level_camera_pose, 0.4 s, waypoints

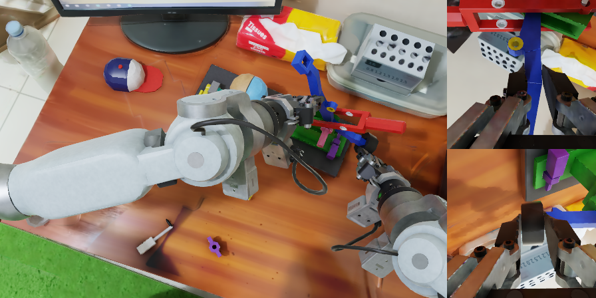R 267 759 236, 0 71 70, -84 -37 38, 20. L 160 658 302, 63 60 50, -78 52 36, 16. Camera 842, 0 95 31, 100 0 0
R567690309500571570416463538020 L540665325563560550422552536016

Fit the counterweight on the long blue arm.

R565689310499571571415462537000 L540665325562560550422551536000
